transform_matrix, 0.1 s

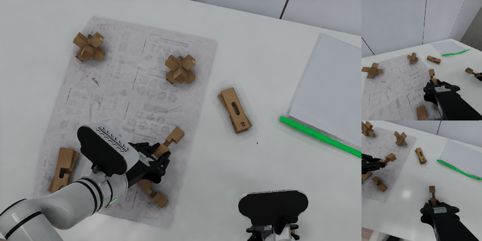R 267 -158 46, 32 3 -95, 33 -94 9, 19. L 345 75 67, 61 -35 -71, -44 -90 7, 19. Camera 157 -17 949, 28 7 -96, 26 -97 0
right matrix: 0.888 0.326 0.324 0.267 0.336 -0.941 0.026 -0.158 0.313 0.085 -0.946 0.046; gripper: 0.019
left matrix: 0.666 -0.436 0.606 0.345 -0.266 -0.897 -0.354 0.075 0.697 0.075 -0.713 0.067; gripper: 0.019

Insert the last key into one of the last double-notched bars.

right matrix: 0.841 0.344 0.418 0.295 0.389 -0.921 -0.023 -0.170 0.377 0.182 -0.908 0.057; gripper: 0.000
left matrix: 0.718 -0.367 0.591 0.349 -0.174 -0.917 -0.358 0.064 0.674 0.154 -0.723 0.098; gripper: 0.000
